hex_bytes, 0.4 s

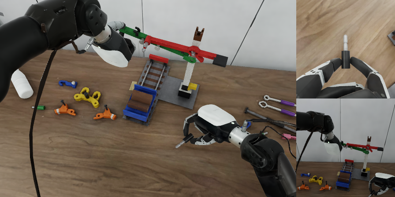R 125 702 232, -40 89 -22, -58 -6 81, 14, tips -7 138 176, -5 173 171, -12 129 110, -34 125 105, -51 127 109. L -76 499 494, 25 13 96, -18 98 -8, 12, tips 50 142 167, 47 175 162, 41 132 105, 62 128 97, 78 128 96. Camera 759, -1 88 47, 100 1 0

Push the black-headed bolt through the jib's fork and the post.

8D76D977276A4E46C5FFF800800800800800800800800800800800800800800800800800800800800800FFF800800800800800800800800800800800800800800800
